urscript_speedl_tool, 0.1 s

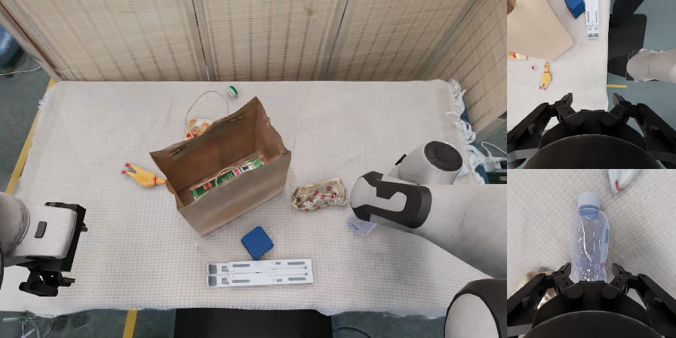R 344 843 244, 0 100 0, 71 0 -71, 85. L -331 580 77, 1 100 -4, -2 -4 -100, 85. Camera 871, -1 92 39, 100 1 0

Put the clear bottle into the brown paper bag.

speedl(in_tool([0.001, 0.001, -0.013, 0.00, 0.00, 0.00]), a=5) # right
rq_move(13) # right
speedl(in_tool([0.000, 0.000, 0.000, 0.00, 0.00, 0.00]), a=5) # left
rq_move(0) # left
